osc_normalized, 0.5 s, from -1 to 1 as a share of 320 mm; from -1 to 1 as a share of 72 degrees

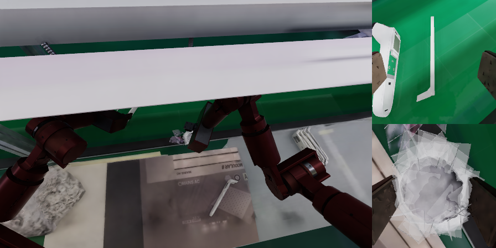R 494 -131 63, 8 15 -99, 87 -49 0, 52. L 626 122 79, 52 -37 -77, -57 -82 0, 74. Base. Head -10 64. Camera 273 -14 655, 42 -15 -89, -17 -98 8

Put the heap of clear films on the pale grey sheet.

[-0.009, -0.162, 0.025, 0.056, -0.007, 0.038, 0.72, 0.000, 0.001, -0.001, 0.000, 0.000, 0.000, -1.00, 0.000, 0.000, 0.001, 0.000, 0.000]
